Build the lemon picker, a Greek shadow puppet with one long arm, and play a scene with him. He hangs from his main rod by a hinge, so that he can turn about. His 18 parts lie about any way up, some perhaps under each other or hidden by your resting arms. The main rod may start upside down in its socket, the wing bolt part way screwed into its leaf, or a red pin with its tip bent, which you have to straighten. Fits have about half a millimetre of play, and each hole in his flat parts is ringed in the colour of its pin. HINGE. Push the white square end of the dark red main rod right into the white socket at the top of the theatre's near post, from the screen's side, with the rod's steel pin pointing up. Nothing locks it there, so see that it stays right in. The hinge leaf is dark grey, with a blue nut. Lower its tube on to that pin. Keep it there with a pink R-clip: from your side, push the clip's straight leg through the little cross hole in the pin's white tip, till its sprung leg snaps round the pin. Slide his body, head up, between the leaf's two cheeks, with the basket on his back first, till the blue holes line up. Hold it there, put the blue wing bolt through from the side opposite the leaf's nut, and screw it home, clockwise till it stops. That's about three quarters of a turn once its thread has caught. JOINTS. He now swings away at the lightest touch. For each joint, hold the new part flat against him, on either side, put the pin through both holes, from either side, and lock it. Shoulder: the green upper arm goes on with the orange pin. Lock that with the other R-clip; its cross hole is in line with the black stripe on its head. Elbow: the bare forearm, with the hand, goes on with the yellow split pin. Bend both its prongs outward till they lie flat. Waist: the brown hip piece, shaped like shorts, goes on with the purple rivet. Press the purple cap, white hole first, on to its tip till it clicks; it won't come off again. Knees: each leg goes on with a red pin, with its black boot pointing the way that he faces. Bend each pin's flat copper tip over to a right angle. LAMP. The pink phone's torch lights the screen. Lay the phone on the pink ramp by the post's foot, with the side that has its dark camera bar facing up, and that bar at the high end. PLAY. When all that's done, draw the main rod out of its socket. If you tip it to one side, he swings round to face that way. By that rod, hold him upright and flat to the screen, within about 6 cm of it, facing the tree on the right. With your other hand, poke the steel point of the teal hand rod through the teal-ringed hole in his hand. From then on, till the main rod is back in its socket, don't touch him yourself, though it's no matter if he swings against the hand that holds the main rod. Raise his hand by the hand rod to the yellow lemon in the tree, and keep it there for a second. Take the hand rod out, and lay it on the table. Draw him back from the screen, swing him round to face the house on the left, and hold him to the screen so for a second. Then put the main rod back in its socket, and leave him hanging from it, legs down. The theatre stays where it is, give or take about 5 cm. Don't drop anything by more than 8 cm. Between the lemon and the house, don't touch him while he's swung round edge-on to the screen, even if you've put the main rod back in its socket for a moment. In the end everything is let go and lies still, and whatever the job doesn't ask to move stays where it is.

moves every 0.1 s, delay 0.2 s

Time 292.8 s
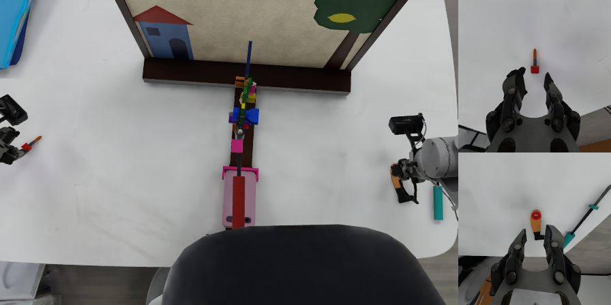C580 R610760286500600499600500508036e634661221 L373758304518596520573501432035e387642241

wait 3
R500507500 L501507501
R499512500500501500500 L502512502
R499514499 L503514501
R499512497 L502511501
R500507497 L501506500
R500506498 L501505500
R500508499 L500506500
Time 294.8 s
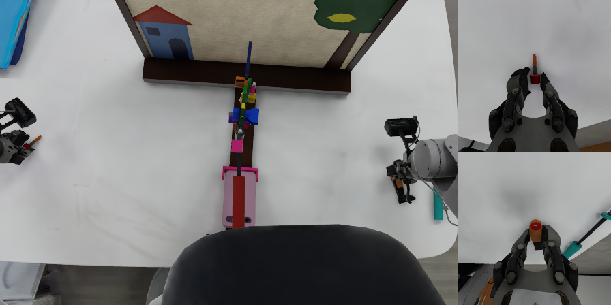C580 R610768287500600498600500507023e631666222 L374767305518596520573501432020e392649245

L500500500500500500481
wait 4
L501489500500497500490
L501477500500495500490
L502480503501489499490
L503491503501484499490
L505498500500483499490
L504498500501483499490
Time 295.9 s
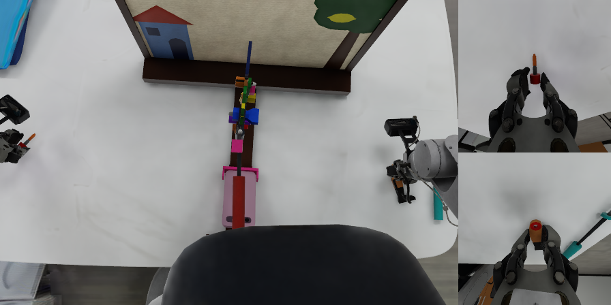C580 R610768287500600499600500507023e632666222 L373761304515596522581501441020e388643241

L504498500501483499490
L504499499500483500490
L504499500500483500490
L505499500500484499490
L503502499500484499490
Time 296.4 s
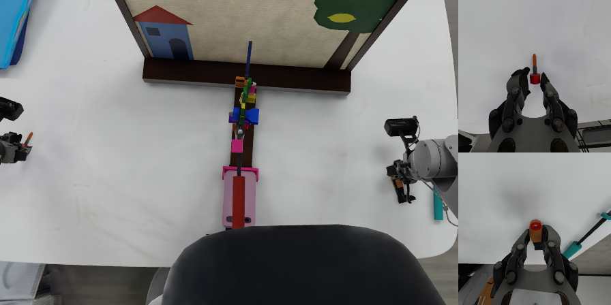C580 R610768287500600499600500507023e632666222 L374761304507596526595501468020e385641237

L503504499500483499490
L503506499500490500490e500507496
L503507500e501508498
L501508499
L500507500
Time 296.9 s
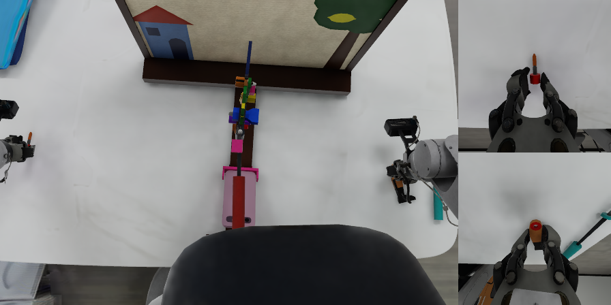C580 R610768287500600499600500507023e632666222 L375763303501596527600501494020e385642235

L500504501
L500504501
L500505501
L501504501
hold
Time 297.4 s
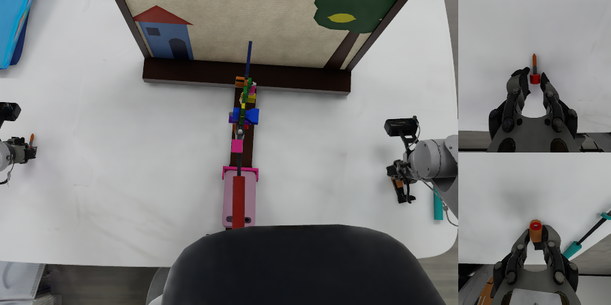C580 R610768287500600499600500507023e632666222 L375766303501596527600501495020e385644236

hold
hold
L501500500500500499514
L500500500500500499514
L499500500500500500511
hold
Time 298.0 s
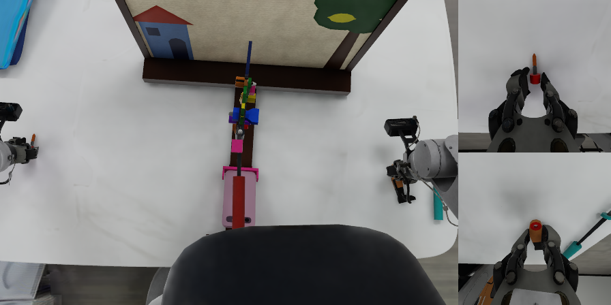C580 R610768287500600499600500507023e632666222 L375767303501596527600500494021e386645236

hold
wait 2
L500488500
L500477500502500500500
L496477502509499500500
L494483500515500499500
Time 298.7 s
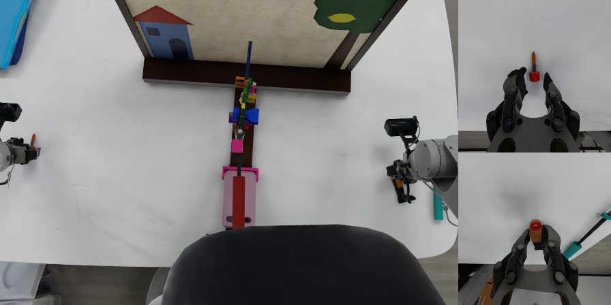C580 R610768287500600499600500507023e632666222 L375764303501596527600500494032e385643235

L492488494516500499500
L490490491515500499500
L494494491515500499500
L497497491515499499500
L502503491510500499500
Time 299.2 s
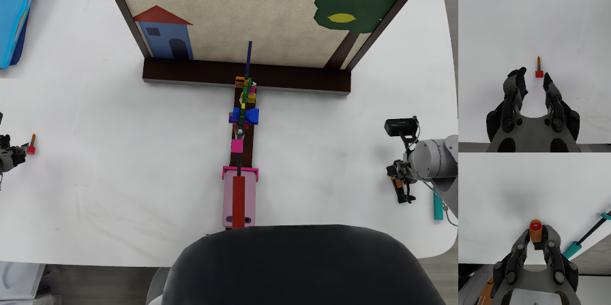C580 R610768287500600499600500507023e632666222 L372755304502585553600501495032e380638225

L503506492506500500500
L505506495505500500500
L506507495505500499500
L506507495505500499500
L503506495
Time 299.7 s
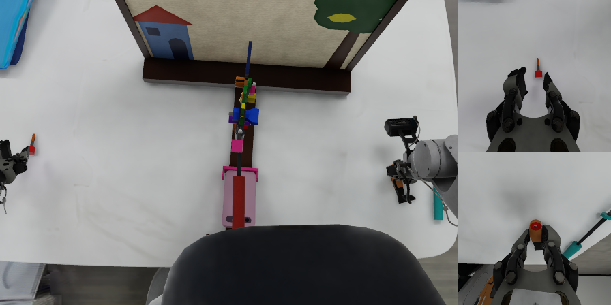C580 R610768287500600499600500507023e632666222 L373755302503574568600500495032e380638222

L501504496
hold
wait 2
L499507502501499501500
L499512504
L501513503
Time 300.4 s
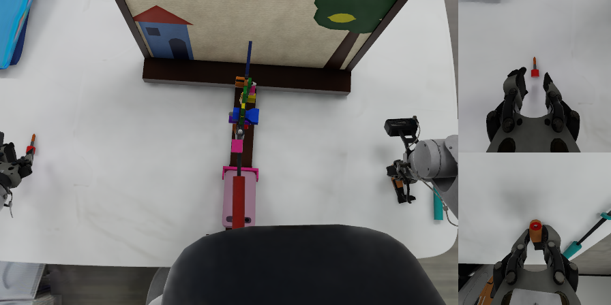C580 R610768287500600499600500507023e632666222 L375757301503571570600500495032e380641223

L500510502
L500508501
L500508500500499500500
L500508500
L500508499
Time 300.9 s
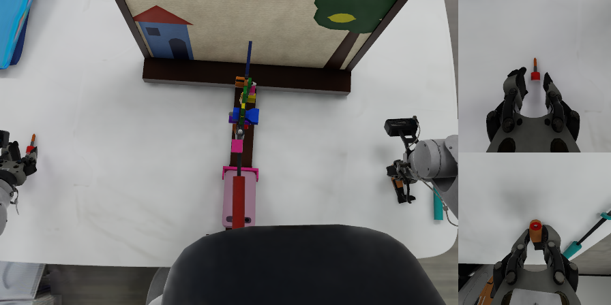C580 R610768287500600499600500507023e632666222 L375762303502571571600501496032e382645226

L499506499
L499504499
L500502500499500500468
L500501500500500500468
L500500500500500500482
